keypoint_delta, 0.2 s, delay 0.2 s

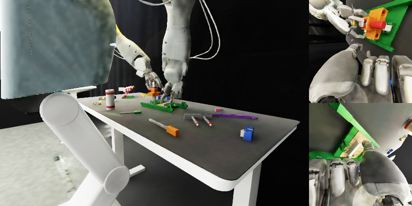R 71 165 865, -34 93 15, -69 -14 -71, 64, tips -45 -58 206, -41 -131 205, -18 -75 101, 2 -78 93, 20 -85 82. L 43 106 991, 29 50 -81, 23 79 57, 23, tips -45 84 194, -44 115 195, -21 77 100, 0 79 94, 18 86 83. Camera 200, 0 19 98, 100 0 0

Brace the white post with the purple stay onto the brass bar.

R503495499503500503496499497i500501500r500500500 L500500500501504503499496498t500500500i500500500
